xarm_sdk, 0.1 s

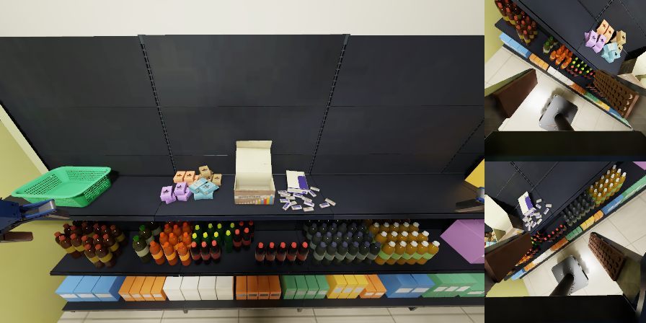R 245 -509 373, 55 -1 -83, -52 -78 -34, 75. L 283 488 309, 56 1 -83, 50 -80 33, 75. Base. Camera 14 -2 668, 85 0 -53, 0 -100 0
right.set_servo_cartesian([245.4, -509.3, 372.5, -158.0, -26.0, -43.8])
right.set_gripper_position(850)
left.set_servo_cartesian([283.3, 487.5, 309.1, 158.6, -26.9, 41.8])
left.set_gripper_position(850)
base.move(0.0, 0.0, 0.0)

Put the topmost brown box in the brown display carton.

right.set_servo_cartesian([245.4, -509.3, 372.6, -157.9, -26.0, -43.9])
left.set_servo_cartesian([283.4, 487.5, 309.2, 158.5, -26.9, 41.8])
base.move(10.0, -1.7, 0.0)
